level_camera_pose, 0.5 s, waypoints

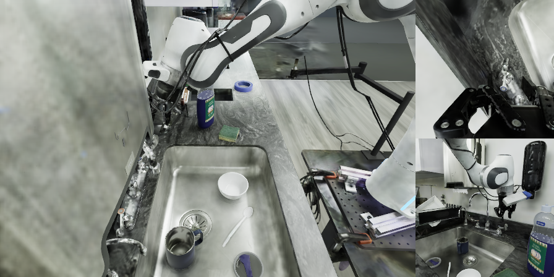R -173 439 626, -37 92 -9, 82 28 -50, 50. Camera 736, 0 62 78, 100 0 0
R457610407463592491582528450050

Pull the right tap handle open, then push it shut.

R476603403476597494574514434050
